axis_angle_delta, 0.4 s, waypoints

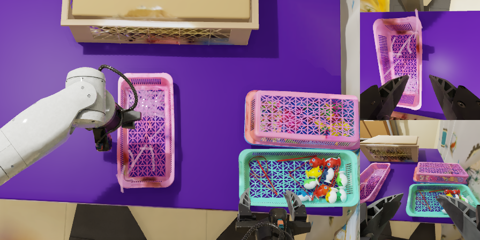R 255 -209 142, 80 11 -59, 13 -99 -1, 79. L 372 147 81, 2 -12 -99, -15 98 -12, 47. Camera 133 -36 1343, 21 3 -98, 15 -99 0

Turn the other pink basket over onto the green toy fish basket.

right position: 0.3 0.2 0.4; rotation: 0.02 0.06 1.00 1.4
left position: 0.0 -0.3 -5.0; rotation: 0.76 0.10 0.64 0.7; gripper: 4.6
